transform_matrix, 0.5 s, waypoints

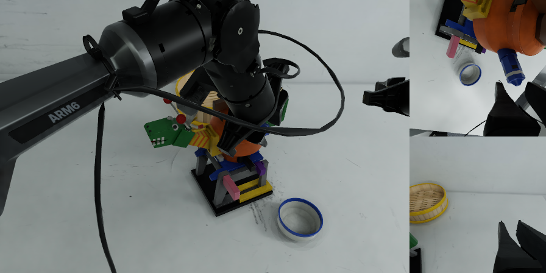R 454 -308 236, 92 -2 -39, 0 -100 5, 20. L 350 -77 226, 33 -40 -85, 66 -54 51, 34. Camera 14 19 515, 74 -1 -67, 0 -100 1
right matrix: 0.389 0.002 0.921 0.454 0.049 -0.999 -0.019 -0.308 0.920 0.053 -0.389 0.236; gripper: 0.020
left matrix: 0.671 0.664 0.330 0.350 0.736 -0.544 -0.403 -0.077 -0.088 0.514 -0.853 0.226; gripper: 0.034

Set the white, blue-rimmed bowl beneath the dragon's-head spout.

right matrix: 0.187 0.072 0.980 0.472 0.060 -0.996 0.062 -0.278 0.981 0.047 -0.191 0.264
left matrix: 0.900 0.311 0.305 0.313 0.434 -0.700 -0.567 -0.126 0.037 0.643 -0.765 0.204; gripper: 0.098
